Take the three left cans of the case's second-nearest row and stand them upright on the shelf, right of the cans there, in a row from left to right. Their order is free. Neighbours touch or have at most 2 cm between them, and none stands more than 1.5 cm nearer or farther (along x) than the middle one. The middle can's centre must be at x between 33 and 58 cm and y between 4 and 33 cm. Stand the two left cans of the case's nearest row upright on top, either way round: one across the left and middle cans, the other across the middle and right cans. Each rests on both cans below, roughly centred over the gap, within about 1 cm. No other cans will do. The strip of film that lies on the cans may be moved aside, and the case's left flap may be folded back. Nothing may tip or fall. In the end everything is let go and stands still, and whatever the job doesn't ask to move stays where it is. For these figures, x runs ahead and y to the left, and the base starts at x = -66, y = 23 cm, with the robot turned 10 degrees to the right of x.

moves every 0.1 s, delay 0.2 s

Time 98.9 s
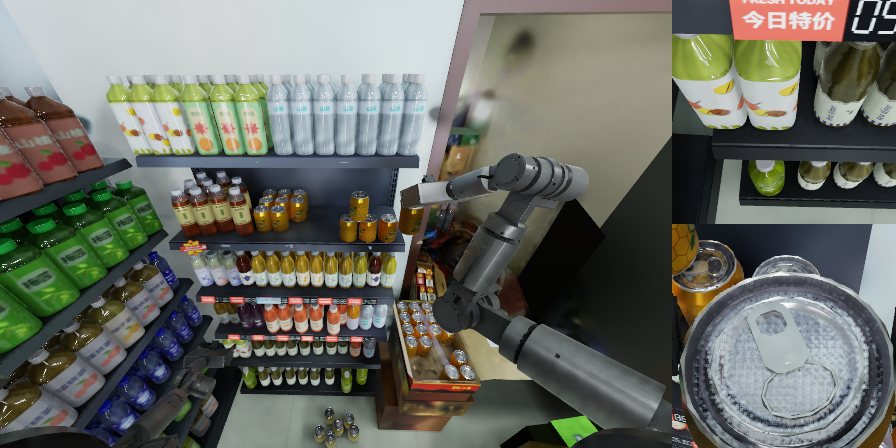C534 R556580395482559579598500522057e567614328 L366774396500568573600500500096e378675274 E500534

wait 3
R497500508500501499490e500500500
R490501527e500499500
R480505547e500498500
R471512557e499498501
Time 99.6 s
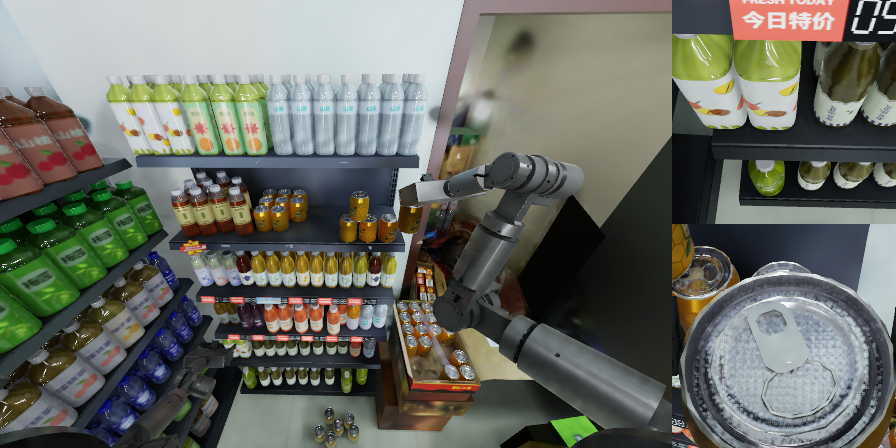C534 R554580400484559579598499521057e567614329 L366774396500568573600500500096e378675274 E500534

R467518557e499497501
R470520546e500498501
R480515528e500499500
R493506509e500500500
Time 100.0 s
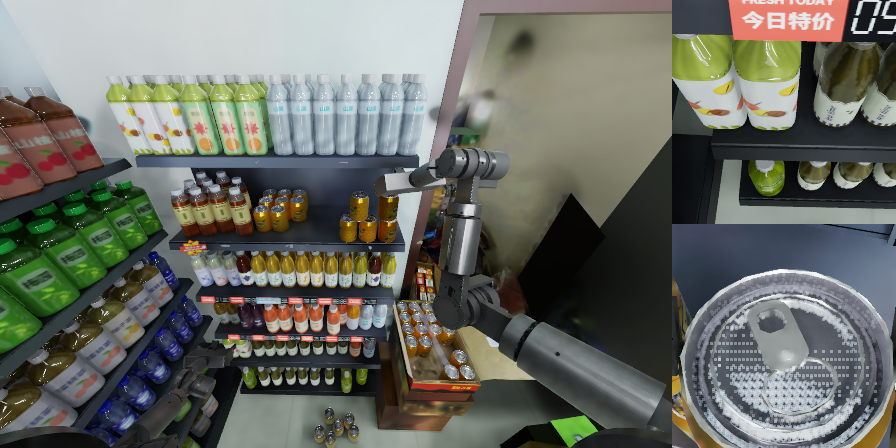C534 R541586424484559579598499521057e567613329 L366774396500568573600500500096e378675274 E500534

hold
hold
hold
hold
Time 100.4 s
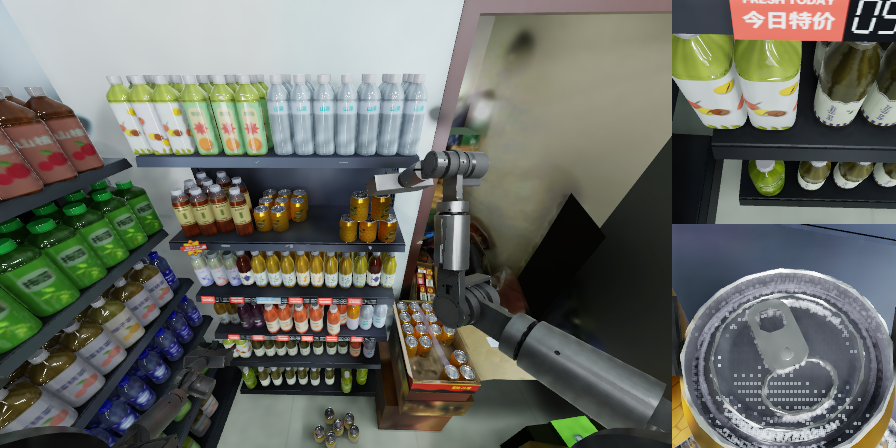C534 R539588427484559579598499521057e567612329 L366774396500568573600500500096e378675274 E500534

R500501500
R500502500
R500502500
R500502500
R500502500
R500502500
R500502500
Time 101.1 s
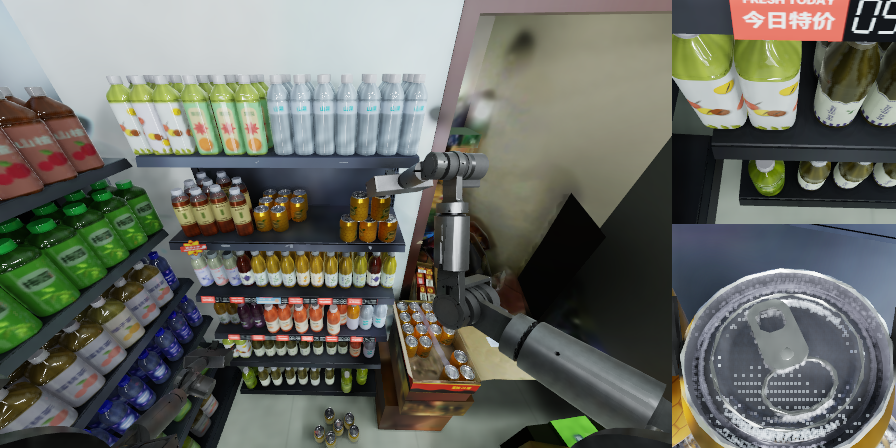C534 R539589427484559579598499521057e567613329 L366774396500568573600500500096e378675274 E500534

R500503500
R500500500
R500500500
hold
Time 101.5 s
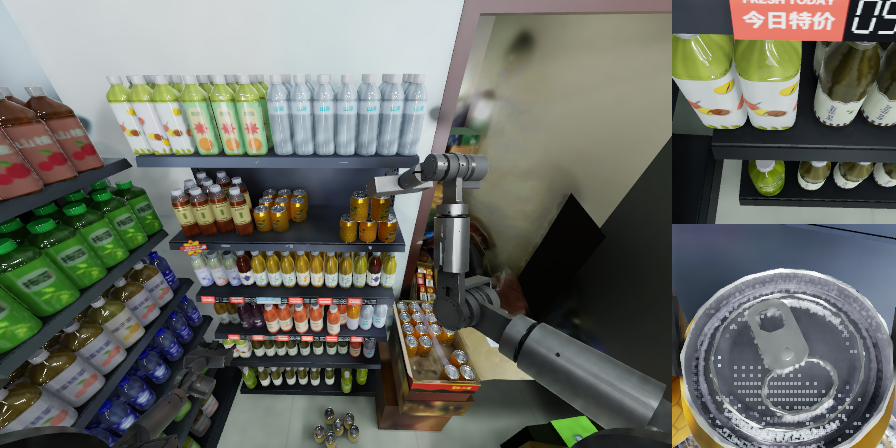C534 R539589427484559579598500521057e567614329 L366774396500568573600500500096e378675274 E500534

hold
hold
R500501500500500500514
R500501500500500500506
hold
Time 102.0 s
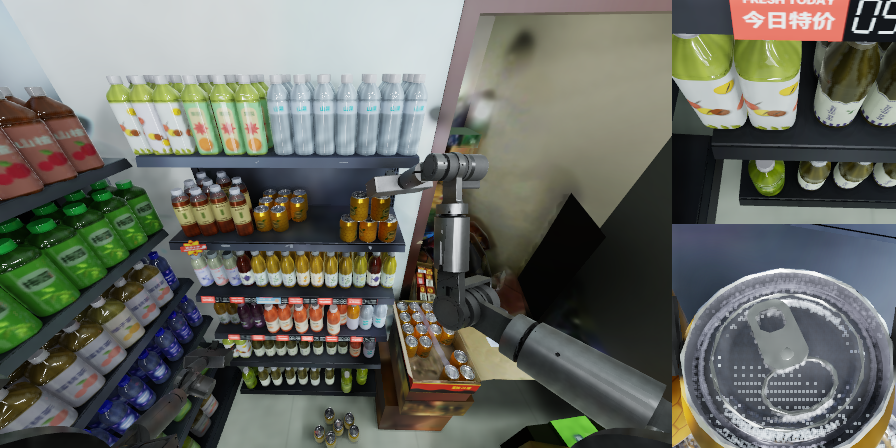C534 R539589427484559579598500521061e567613329 L366774396500568573600500500096e378675274 E500534

R500500500500500500495
hold
hold
hold
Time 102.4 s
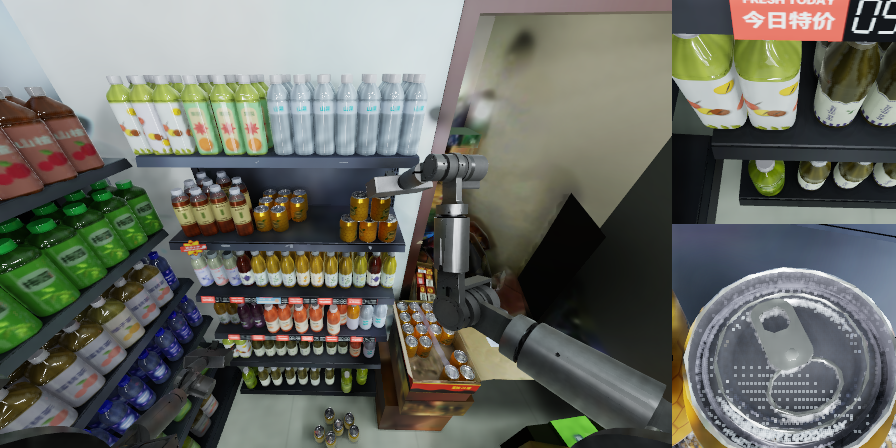C534 R539589427484559579598500521063e567613329 L366774396500568573600500500096e378675274 E500534

R502492492
R504485484
R505474474
R507468466
R504479479
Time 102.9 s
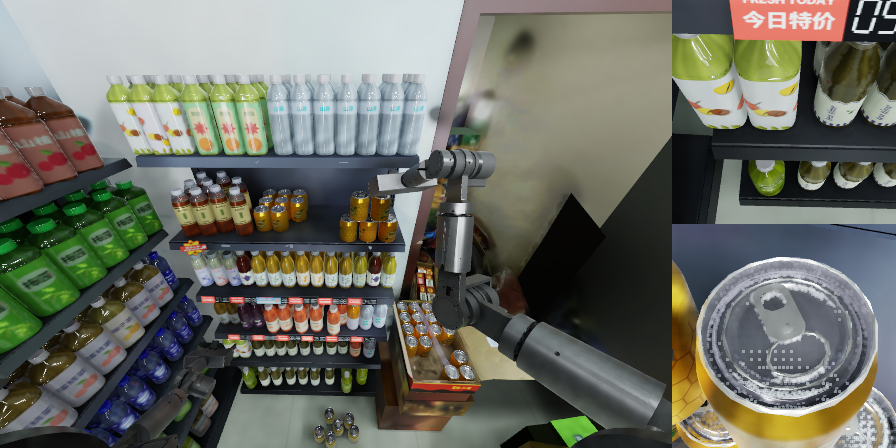C534 R541583420484560579598500521063e566612329 L366774396500568573600500500096e378675274 E500534

R500494497
hold
hold
hold
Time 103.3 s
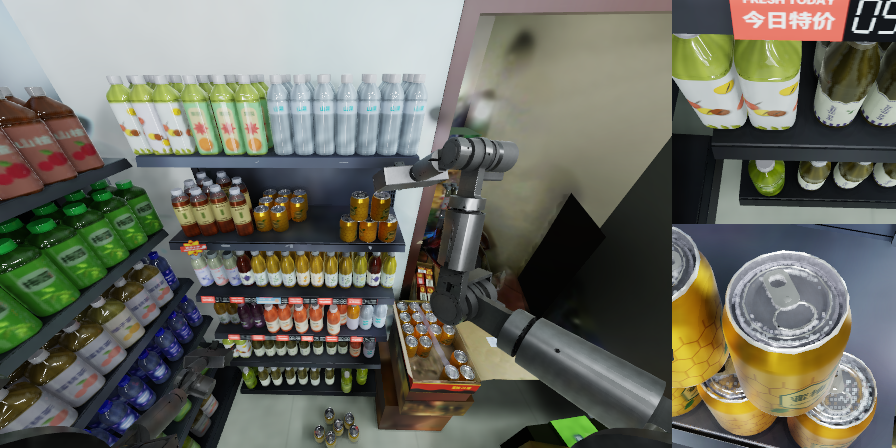C534 R542578414484559579598500521063e564609329 L366774396500568573600500500096e378675274 E500534

R502499493e499502498
R506498475e497505495
R509498457e495509492
R510500449e494510490
R508502452e494509491
R505502469e497506494
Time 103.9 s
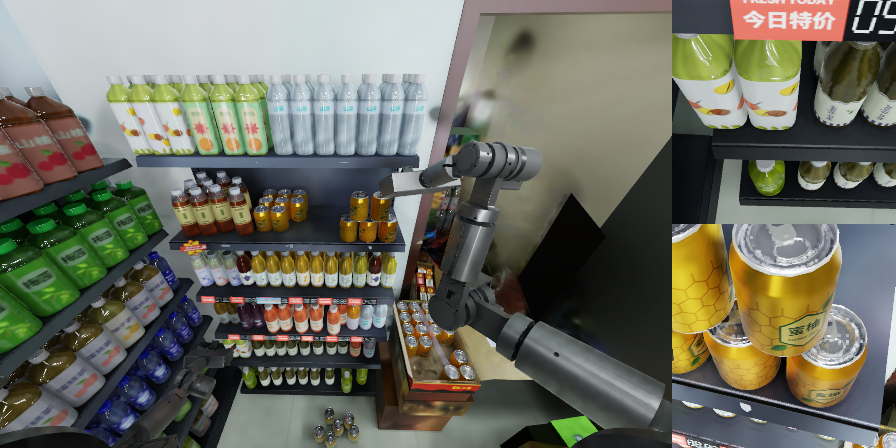C534 R545578398484559579598500521063e563611327 L366774396500568573600500500096e378675274 E500534

R502500489e499503498
hold
hold
hold
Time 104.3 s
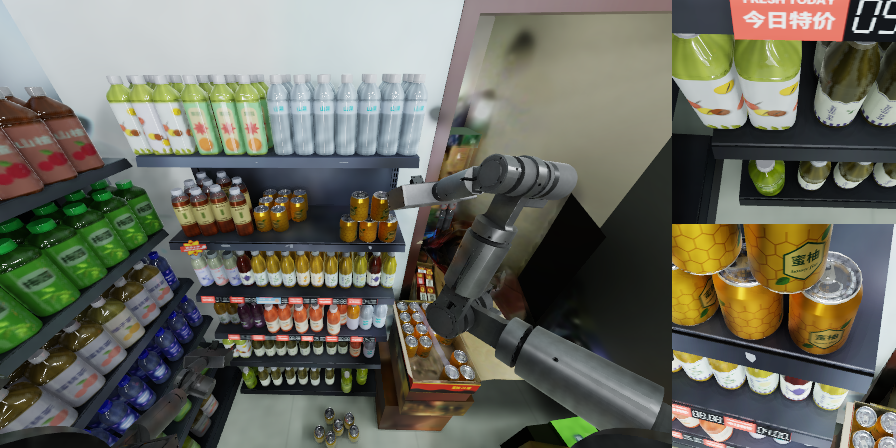C534 R547579390484559579598500521063e562613325 L366774396500568573600500500096e378675274 E500534

hold
hold
hold
hold
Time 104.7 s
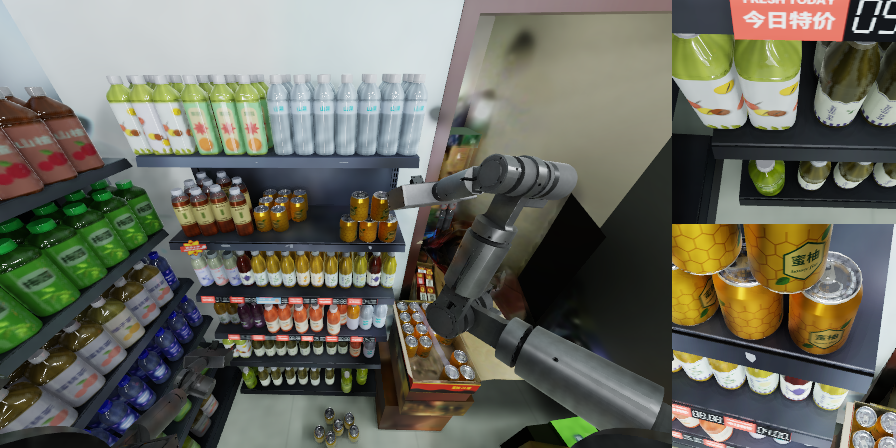C534 R547579390484559579598500521063e562613325 L366774396500568573600500500096e378675274 E500534

hold
hold
hold
hold
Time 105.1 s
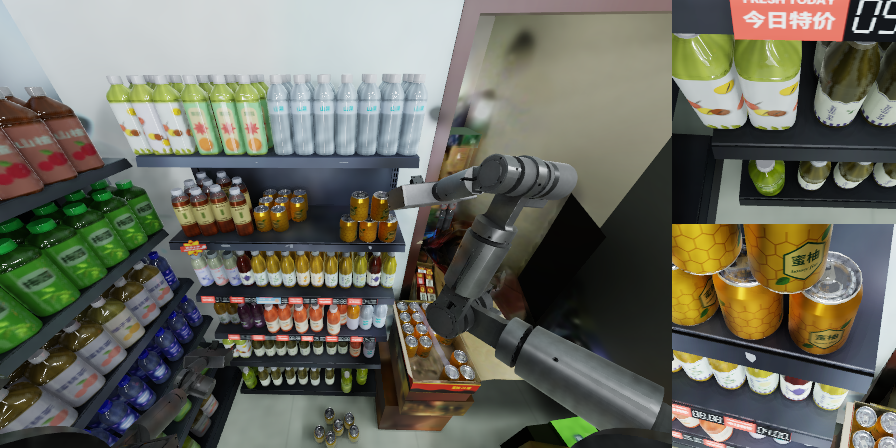C534 R547579390484559579598500521063e562613325 L366774396500568573600500500096e378675274 E500534

hold
hold
hold
hold
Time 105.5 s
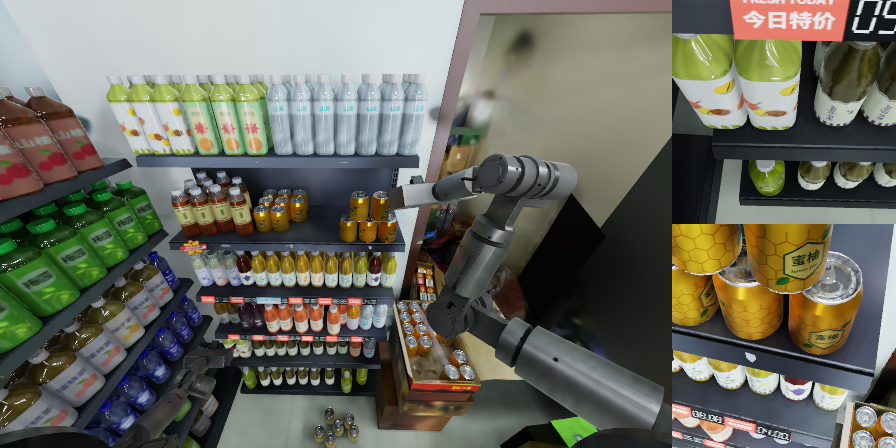C534 R547579390484559579598500521063e562613325 L366774396500568573600500500096e378675274 E500534

done
